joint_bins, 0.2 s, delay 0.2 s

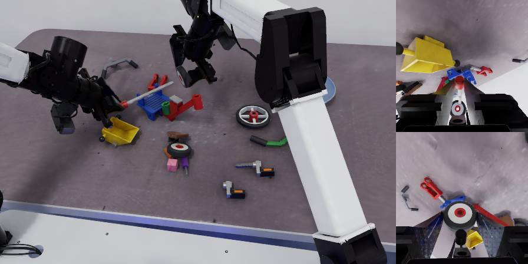R joints 33 138 135 -66 -11 85, 440 34 110, 18 37 -91, -72 -58 -37, 55. L joints -14 84 39 0 13 -140, 356 175 66, 59 -39 -71, 75 60 30, 16. Camera -250 -122 550, 74 13 -66, 17 -99 -1

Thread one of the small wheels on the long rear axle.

128 130 127 132 127 128 123 128 128 128 128 128 128 0
